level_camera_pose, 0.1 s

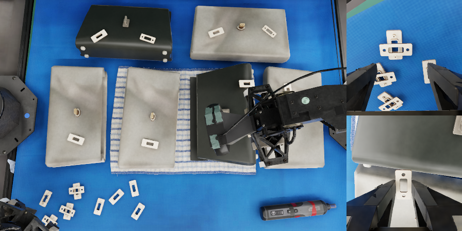R 173 649 103, 1 100 1, -16 0 99, 14. L -309 734 -91, -1 100 2, -85 -2 52, 52. Camera 778, -1 98 21, 100 1 0
R543662276501600501484500599014 L423683227499600502415498552052

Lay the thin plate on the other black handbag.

R544662275503600501482500598000 L423683227499600502414498552052
